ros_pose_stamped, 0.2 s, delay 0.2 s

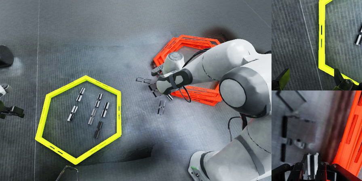R 498 -301 15, 0 0 -100, 25 -97 0, 24. L 545 532 206, 0 0 -100, -30 -95 0, 88. Camera 122 43 925, 43 -16 -89, -35 -94 0
right_pose: {position: {x: 0.4981, y: -0.3010, z: 0.0153}, orientation: {x: -0.992, y: -0.125, z: 0.002, w: 0.000}}
right_gripper: {position: 0.0242}
left_pose: {position: {x: 0.5449, y: 0.5322, z: 0.2055}, orientation: {x: -0.988, y: 0.153, z: 0.001, w: 0.002}}
left_gripper: {position: 0.0881}

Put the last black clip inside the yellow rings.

right_pose: {position: {x: 0.4981, y: -0.2994, z: 0.0417}, orientation: {x: -0.992, y: -0.125, z: 0.002, w: 0.000}}
right_gripper: {position: 0.0002}
left_pose: {position: {x: 0.5448, y: 0.5323, z: 0.2055}, orientation: {x: -0.988, y: 0.153, z: 0.001, w: 0.002}}
left_gripper: {position: 0.0883}
